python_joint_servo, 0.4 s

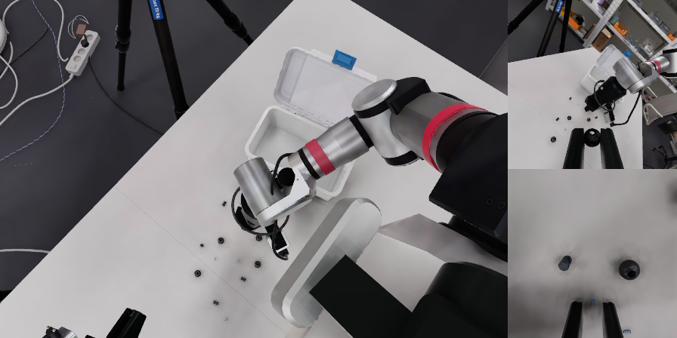R joints -45 -34 68 -85 143 -66 -1, 249 -128 14, 1 0 -100, 41 91 0, 18. L joints -1 35 10 -102 -69 -74 -42, 278 183 272, 27 -92 -30, -68 -40 61, 14. Camera 151 19 940, 19 -24 -95, -78 -62 0
right.servo_j([-0.789, -0.598, 1.183, -1.477, 2.497, -1.157, -0.020])
right.gripper.move(0.018)
left.servo_j([-0.018, 0.616, 0.178, -1.787, -1.205, -1.285, -0.727])
left.gripper.move(0.014)

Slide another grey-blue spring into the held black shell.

right.servo_j([-0.787, -0.593, 1.184, -1.468, 2.500, -1.152, -0.022])
right.gripper.move(0.002)
left.gripper.move(0.000)
